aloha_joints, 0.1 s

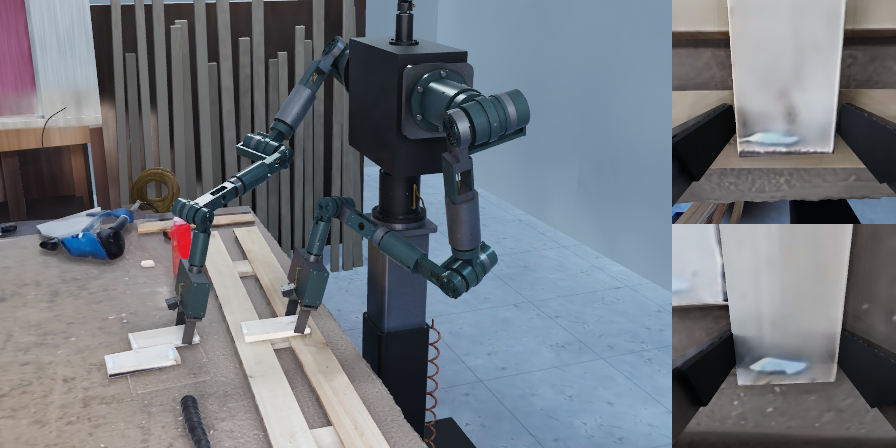R joints -48 110 56 -35 1 69 36, 587 -4 21, 23 0 -97, 5 -100 1, 75. L joints -76 -103 157 -102 33 98 -56, 335 73 48, 28 0 -96, -2 -100 0, 80. Torso joints 244. Base. Head 0 55. Camera 746 1636 878, -29 -89 -34, -95 31 0
[-1.322, -1.789, 2.734, -1.779, 0.572, 1.717, -0.975, 1.00, -0.838, 1.919, 0.978, -0.610, 0.023, 1.209, 0.621, 0.93, 0.244, 0.000, 0.000, 0.000, 0.000, 0.958]

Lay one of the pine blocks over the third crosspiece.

[-1.331, -1.797, 2.732, -1.785, 0.568, 1.732, -0.967, 1.00, -0.841, 1.915, 0.978, -0.644, 0.026, 1.244, 0.621, 0.79, 0.244, 0.000, 0.000, 0.001, 0.000, 0.956]
